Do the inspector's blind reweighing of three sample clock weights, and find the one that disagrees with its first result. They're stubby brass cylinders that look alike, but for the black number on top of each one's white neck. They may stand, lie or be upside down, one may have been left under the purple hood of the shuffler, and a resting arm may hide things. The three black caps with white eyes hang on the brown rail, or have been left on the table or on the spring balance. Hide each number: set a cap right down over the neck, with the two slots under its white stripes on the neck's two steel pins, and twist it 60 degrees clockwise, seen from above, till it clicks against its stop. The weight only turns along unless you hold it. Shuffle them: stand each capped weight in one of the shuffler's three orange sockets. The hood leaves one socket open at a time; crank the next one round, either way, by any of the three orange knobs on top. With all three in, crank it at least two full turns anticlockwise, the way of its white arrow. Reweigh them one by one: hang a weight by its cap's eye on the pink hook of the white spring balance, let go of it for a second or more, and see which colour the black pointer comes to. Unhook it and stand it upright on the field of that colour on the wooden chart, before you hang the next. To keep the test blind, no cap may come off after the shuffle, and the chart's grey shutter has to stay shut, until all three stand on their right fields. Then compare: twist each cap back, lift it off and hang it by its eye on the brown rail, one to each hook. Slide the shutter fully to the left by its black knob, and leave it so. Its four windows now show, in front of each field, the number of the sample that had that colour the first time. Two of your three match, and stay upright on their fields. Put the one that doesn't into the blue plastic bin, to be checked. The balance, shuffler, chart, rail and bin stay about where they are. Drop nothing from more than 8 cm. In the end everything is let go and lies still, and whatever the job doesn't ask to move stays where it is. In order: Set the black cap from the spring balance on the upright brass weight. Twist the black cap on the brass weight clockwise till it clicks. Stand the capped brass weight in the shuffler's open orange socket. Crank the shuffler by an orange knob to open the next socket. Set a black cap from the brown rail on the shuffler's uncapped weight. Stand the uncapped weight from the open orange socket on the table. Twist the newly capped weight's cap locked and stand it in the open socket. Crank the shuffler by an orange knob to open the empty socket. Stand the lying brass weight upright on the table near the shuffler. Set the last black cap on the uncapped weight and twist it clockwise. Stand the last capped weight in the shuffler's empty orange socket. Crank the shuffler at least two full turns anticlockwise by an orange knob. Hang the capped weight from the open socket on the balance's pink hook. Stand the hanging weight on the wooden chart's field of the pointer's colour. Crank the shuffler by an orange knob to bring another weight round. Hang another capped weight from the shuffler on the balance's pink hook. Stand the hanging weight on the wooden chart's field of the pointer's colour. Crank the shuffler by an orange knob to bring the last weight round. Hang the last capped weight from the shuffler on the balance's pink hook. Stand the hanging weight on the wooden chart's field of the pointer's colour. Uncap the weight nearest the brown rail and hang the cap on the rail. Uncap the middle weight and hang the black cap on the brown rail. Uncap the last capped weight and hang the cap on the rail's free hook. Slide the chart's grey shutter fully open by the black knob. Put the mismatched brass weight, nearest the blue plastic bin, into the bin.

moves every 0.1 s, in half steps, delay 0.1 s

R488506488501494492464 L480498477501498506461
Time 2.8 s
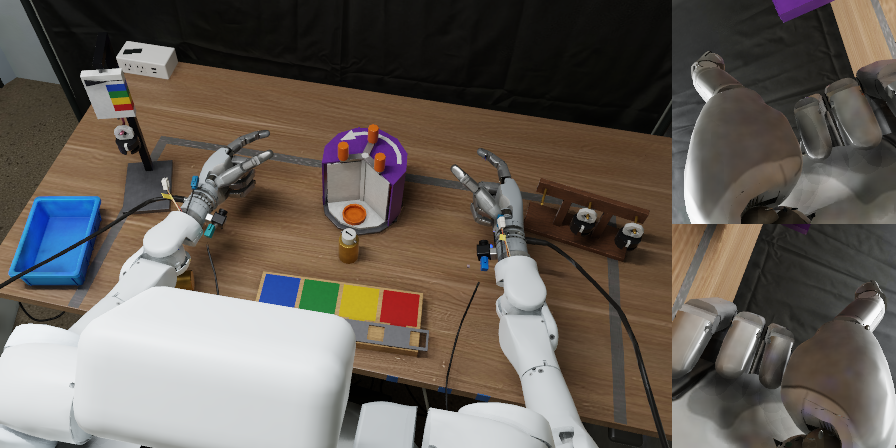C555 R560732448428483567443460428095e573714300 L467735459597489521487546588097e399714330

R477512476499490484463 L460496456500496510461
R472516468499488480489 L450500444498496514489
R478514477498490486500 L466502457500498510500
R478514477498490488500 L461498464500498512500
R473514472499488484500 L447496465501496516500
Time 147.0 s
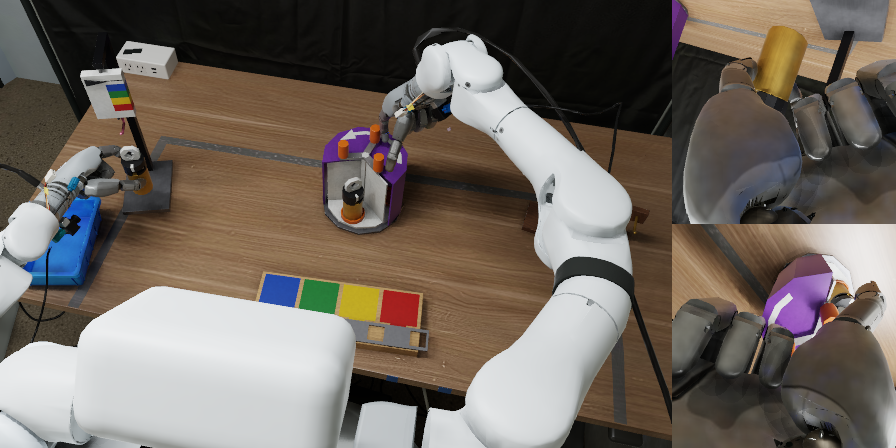C555 R526727451494595469500469405094e571654356 L404739445563571531454502589037e370697305

R496498503 L543506458502488500490
R496498503 L557514445500488500490
R496498503 L544510462500494500490
R500472498 L547508465500494498490
R505446493 L550506463502490500490
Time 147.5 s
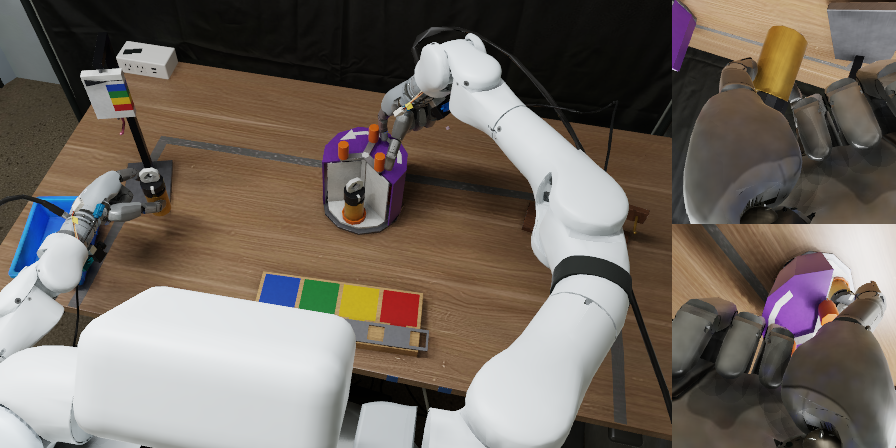C555 R526726451494595469500469405094e571653356 L413742435560571537446502584037e372700294

R507430493 L567512452502490498490
R506450497 L551508465500494498490
R484476478 L551506467500494498490e511506482
R466494457 L555504466502490500490
R456500445 L571512455500492498490
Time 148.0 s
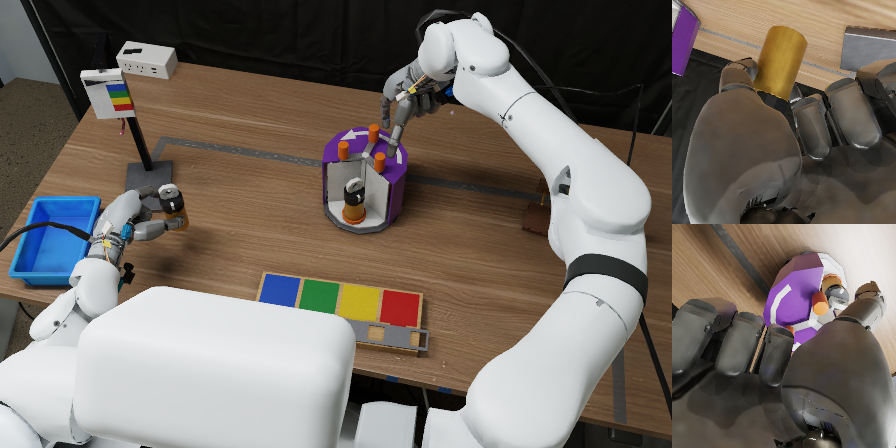C555 R525715448494595470500470405094e575649355 L424745427555571543438500578037e377703287

R469502461 L553508466
R471502460 L552504471500496498490
R465502453 L556504470502492500490
R456502445 L577506462500494498490
R471502460 L556502474
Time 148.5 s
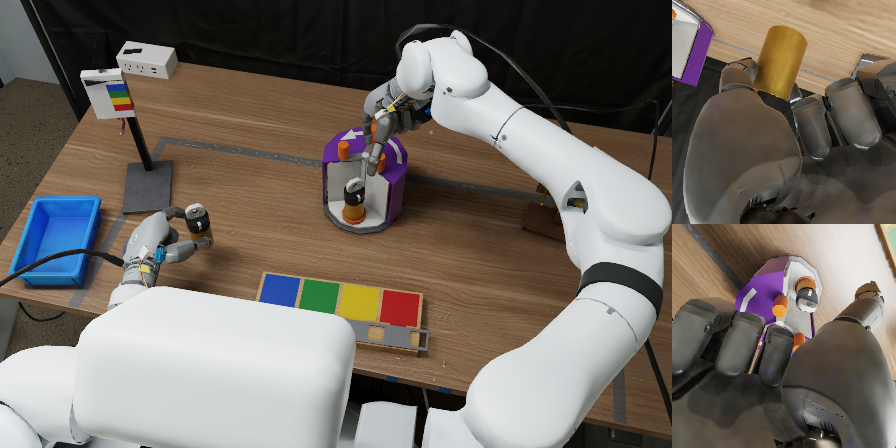C555 R516715437494595470500470405094e579649352 L437748418552572547432501574037e383708283

R489502484 L555498476502496498490
R501502496 L556500474504492499490
R504502499 L577506464501494496490
L557502476
L555500478500496498490
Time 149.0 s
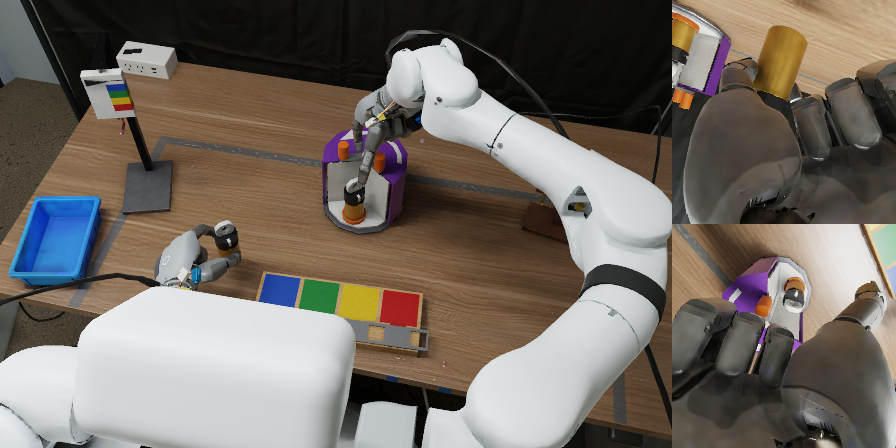C555 R513715434494595470501470405094e580650351 L451751411550571550429501570037e392713281

L557498476502492500490
L570502470499494496490
L554504474
L540508483502496500490
Re502488500 L530512489
